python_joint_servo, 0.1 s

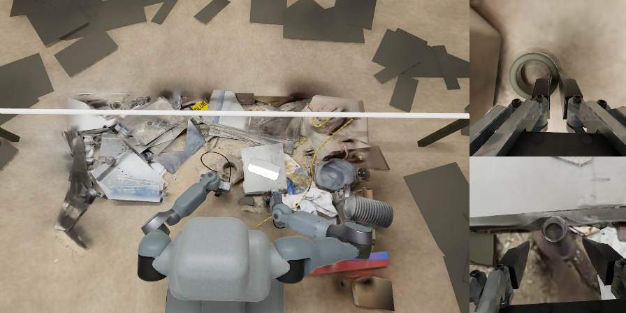R joints -43 29 -52 104 83 -7 39, 305 -256 75, 42 5 -91, 10 -100 -1, 64. L joints 47 -72 18 -76 49 26 69, 336 43 25, -4 -14 -99, -98 18 1, 10. Camera 62 -46 1572, 32 1 -95, 1 -100 -1
right.servo_j([-0.758, 0.502, -0.899, 1.819, 1.449, -0.118, 0.688])
right.gripper.move(0.064)
left.servo_j([0.826, -1.258, 0.317, -1.330, 0.851, 0.462, 1.205])
left.gripper.move(0.010)

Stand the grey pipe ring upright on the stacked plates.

right.servo_j([-0.752, 0.526, -0.899, 1.782, 1.446, -0.122, 0.675])
right.gripper.move(0.063)
left.servo_j([0.822, -1.214, 0.318, -1.461, 0.864, 0.521, 1.287])
left.gripper.move(0.000)
